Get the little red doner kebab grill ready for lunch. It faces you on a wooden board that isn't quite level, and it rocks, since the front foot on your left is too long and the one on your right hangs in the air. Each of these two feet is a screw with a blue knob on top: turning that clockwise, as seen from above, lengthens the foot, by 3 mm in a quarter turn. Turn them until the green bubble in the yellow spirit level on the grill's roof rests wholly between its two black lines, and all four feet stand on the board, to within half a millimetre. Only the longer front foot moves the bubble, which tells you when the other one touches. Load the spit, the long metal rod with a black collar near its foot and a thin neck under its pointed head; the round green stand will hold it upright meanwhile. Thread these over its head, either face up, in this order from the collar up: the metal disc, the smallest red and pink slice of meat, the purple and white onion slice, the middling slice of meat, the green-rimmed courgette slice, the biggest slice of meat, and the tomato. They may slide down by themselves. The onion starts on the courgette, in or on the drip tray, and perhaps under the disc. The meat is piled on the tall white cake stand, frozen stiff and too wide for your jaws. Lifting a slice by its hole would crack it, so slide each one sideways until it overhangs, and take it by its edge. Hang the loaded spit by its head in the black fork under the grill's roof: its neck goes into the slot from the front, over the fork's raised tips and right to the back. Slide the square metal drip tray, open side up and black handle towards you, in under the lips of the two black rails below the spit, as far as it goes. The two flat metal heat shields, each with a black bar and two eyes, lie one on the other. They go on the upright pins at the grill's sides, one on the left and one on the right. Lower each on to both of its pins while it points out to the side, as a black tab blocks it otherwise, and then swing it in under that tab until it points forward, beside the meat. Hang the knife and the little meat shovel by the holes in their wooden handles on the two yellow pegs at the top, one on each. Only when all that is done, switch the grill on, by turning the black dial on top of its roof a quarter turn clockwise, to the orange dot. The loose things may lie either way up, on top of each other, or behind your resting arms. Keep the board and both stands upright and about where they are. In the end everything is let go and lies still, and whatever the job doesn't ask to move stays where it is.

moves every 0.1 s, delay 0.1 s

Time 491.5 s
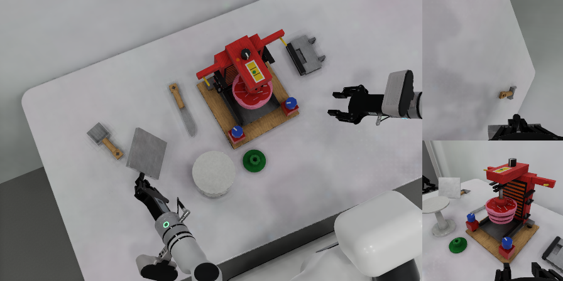C577 R571825347427565523532501595039e665733318 L456829301455555570443421524011e466756208

Re499498502 L496486518492527538490
Re498498502 L497487519492526539490
L499489520492524540490
L501490521493523540490
L506493523494521541490
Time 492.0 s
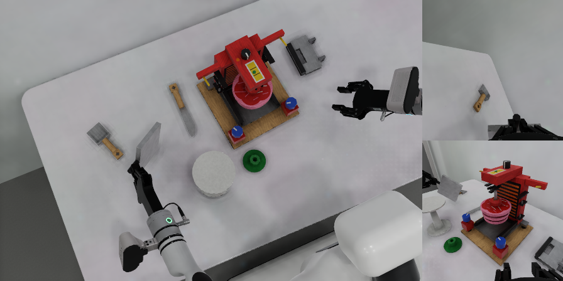C577 R572824349427564525532500595039e665730318 L453824309459535584531419549011e464755217

L508495523494519542490
L514499525495518542490e514519529
L517503527495516542490e520522530
L522506530496514544490
L525510530496513543490
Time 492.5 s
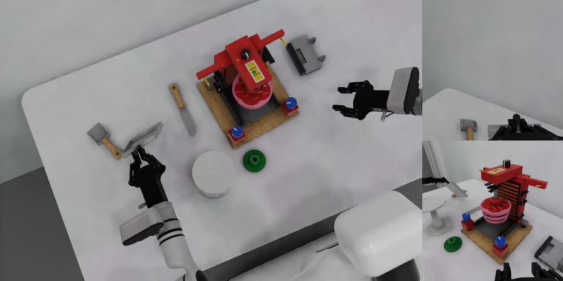C577 R572824349427564525532500595039e665730318 L456825319463517591586470540011e470762227

L521515520498508525490
L514516511501504508490
L508511503
L508504502
L505500502
